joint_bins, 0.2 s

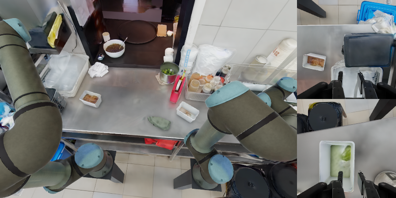R joints 34 -94 123 -125 -95 -47, 335 -606 140, -2 -11 -99, 14 98 -11, 30. L joints 129 -97 87 -88 -97 39, 300 682 405, 17 0 -99, 0 100 0, 30. Camera -141 31 957, 55 3 -84, 9 -100 2

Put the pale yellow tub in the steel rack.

127 126 131 127 128 128 88 128 128 128 128 128 128 88
